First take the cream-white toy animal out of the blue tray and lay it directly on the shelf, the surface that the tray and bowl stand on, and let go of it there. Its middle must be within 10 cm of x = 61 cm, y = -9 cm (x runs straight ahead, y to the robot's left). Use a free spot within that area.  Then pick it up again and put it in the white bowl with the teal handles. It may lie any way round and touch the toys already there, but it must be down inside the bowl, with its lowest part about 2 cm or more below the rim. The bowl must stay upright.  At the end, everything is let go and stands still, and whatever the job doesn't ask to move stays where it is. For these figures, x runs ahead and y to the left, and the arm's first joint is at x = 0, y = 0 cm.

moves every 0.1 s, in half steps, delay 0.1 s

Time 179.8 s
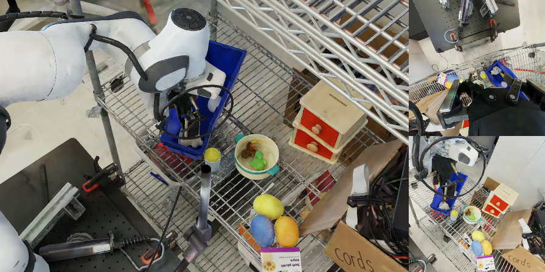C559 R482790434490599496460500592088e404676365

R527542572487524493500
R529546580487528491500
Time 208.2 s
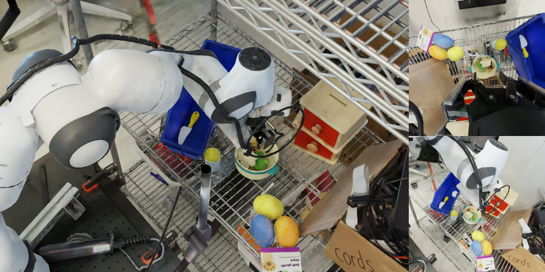C559 R529821442505600506441498581066e439698380

R500504504
R504504502
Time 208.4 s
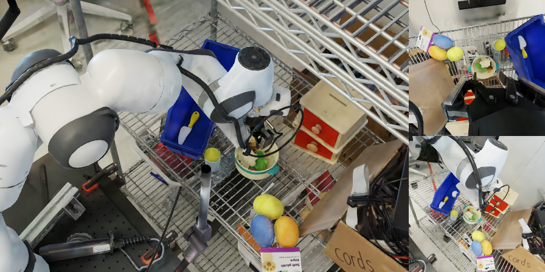C559 R528821443505600506441498581066e439698380

R504502502
R506502502
R506502502
R504502504
R504502504
R504502504
R504502504
R504502502
R504502502
R504502502
R504502502
R504502502
R504502502
R504502502
R504502502
R504502502
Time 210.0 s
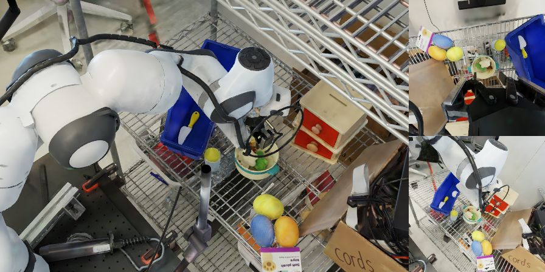C559 R528821443505600506441498581066e439698380

done
